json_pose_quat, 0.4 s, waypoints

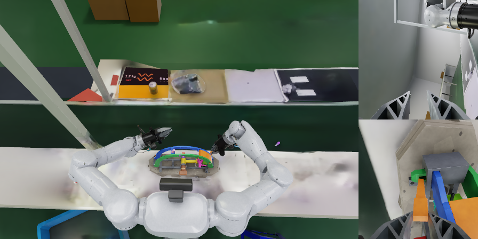R 399 -187 120, -17 52 -84, -98 -1 19, 13. L 456 63 293, 34 -91 26, -9 -30 -95, 17. Camera -124 -32 1317, 53 4 -85, 3 -100 -2
{"right": {"position": [0.399, -0.187, 0.120], "rotation": [0.122, -0.663, 0.693, 0.255], "gripper": 0.013}, "left": {"position": [0.456, 0.063, 0.293], "rotation": [0.064, -0.165, 0.587, -0.790], "gripper": 0.017}}

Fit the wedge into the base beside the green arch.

{"right": {"position": [0.397, -0.187, 0.114], "rotation": [0.125, -0.663, 0.693, 0.255], "gripper": 0.000}, "left": {"position": [0.455, 0.063, 0.293], "rotation": [0.066, -0.166, 0.586, -0.790], "gripper": 0.018}}
